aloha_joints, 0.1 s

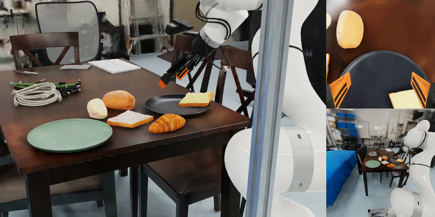R joints -25 -40 -94 56 -40 -95, 815 -186 104, 60 31 -73, 50 -87 4, 116. Camera -499 533 508, 84 -44 -32, -46 -89 0
[-0.434, -0.701, -1.643, 0.974, -0.697, -1.651, 0.82]

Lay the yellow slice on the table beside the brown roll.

[-0.486, -0.698, -1.652, 0.943, -0.728, -1.693, 0.85]
